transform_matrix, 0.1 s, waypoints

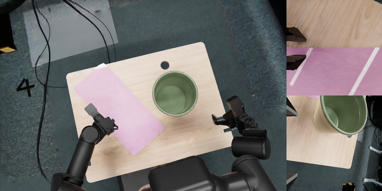R 262 -327 225, 55 15 -82, 29 -96 2, 107. L 324 217 15, 0 0 -100, 48 -88 0, 30. Camera 184 63 1457, 18 -4 -98, -24 -97 0
right matrix: 0.781 0.287 0.555 0.262 0.244 -0.958 0.153 -0.327 0.575 0.016 -0.818 0.225; gripper: 0.107
left matrix: 0.878 0.478 0.000 0.324 0.478 -0.878 0.002 0.217 0.001 -0.002 -1.000 0.015; gripper: 0.030

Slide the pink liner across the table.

left matrix: 0.878 0.478 0.008 0.324 0.478 -0.878 0.003 0.217 0.008 0.001 -1.000 0.015; gripper: 0.000
